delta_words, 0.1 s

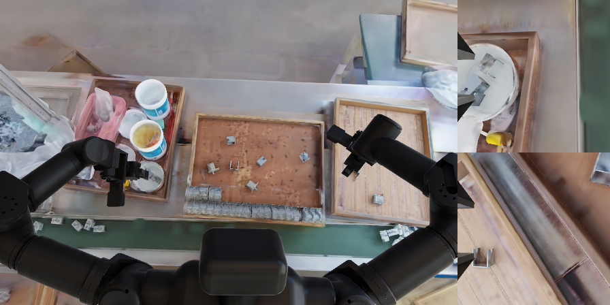R 440 1091 358, 7 100 -5, 66 -1 75, 47. L -320 1108 334, 20 98 9, -98 20 3, 38. Camera 1227, 0 93 36, 100 0 0

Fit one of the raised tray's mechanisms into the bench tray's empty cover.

R left 20 up 24 near 5 tipaway 1 open 1 L right 0 tipaway 0 open 1
